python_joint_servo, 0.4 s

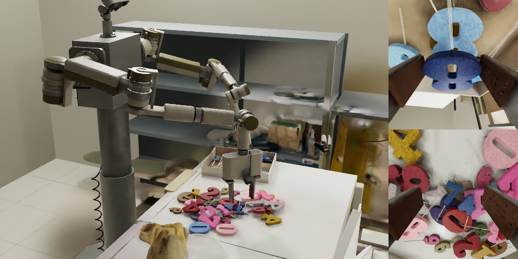R joints -10 82 -37 81 81 77, 641 -229 80, 3 -7 -100, -73 -69 3, 75. L joints 17 68 -78 125 -75 -78, 581 209 54, 36 11 -93, -29 96 0, 66. Camera 979 -1683 882, -32 88 -34, 94 34 0
right.servo_j([-0.178, 1.433, -0.649, 1.409, 1.421, 1.336])
right.gripper.move(0.075)
left.servo_j([0.289, 1.183, -1.353, 2.187, -1.315, -1.359])
left.gripper.move(0.066)

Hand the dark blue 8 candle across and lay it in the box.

right.servo_j([-0.193, 1.439, -0.630, 1.402, 1.407, 1.323])
left.servo_j([0.297, 1.188, -1.343, 2.198, -1.312, -1.358])
left.gripper.move(0.056)
